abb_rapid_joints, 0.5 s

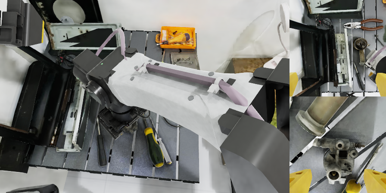R joints 55 116 86 -56 1 6, 229 92 50, 6 5 -100, 75 -66 1, 59. L joints 12 77 98 -85 7 11, 273 270 310, 46 -2 -89, -1 -100 2, 94. Camera 48 3 555, 45 9 -89, 10 -99 -5
T_ROB_R: MoveAbsJ [55.0,115.9,86.0,-56.2,1.4,6.0], vmax, fine, tool0;
T_ROB_R: g_MoveTo 59.1;
T_ROB_L: MoveAbsJ [12.3,76.9,98.3,-84.7,6.8,11.1], vmax, fine, tool0;
T_ROB_L: g_MoveTo 94.0;

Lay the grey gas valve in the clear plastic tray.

T_ROB_R: MoveAbsJ [55.0,117.3,83.4,-52.1,1.5,6.1], vmax, fine, tool0;
T_ROB_R: g_MoveTo 58.3;
